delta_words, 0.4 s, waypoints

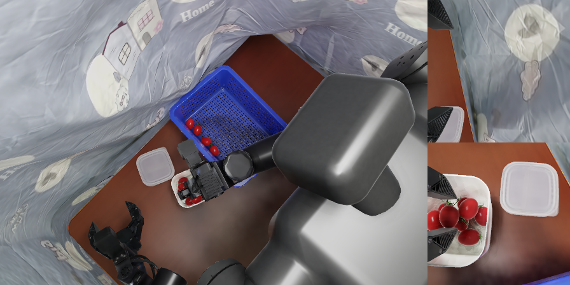R -72 1206 112, -25 97 -5, 86 25 45, 43. L -298 1099 47, -44 58 69, 84 -1 54, 103. Camera 1273, 0 98 22, 100 0 0

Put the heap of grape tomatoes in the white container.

R right 5 up 36 away 3 cw 2 open 1
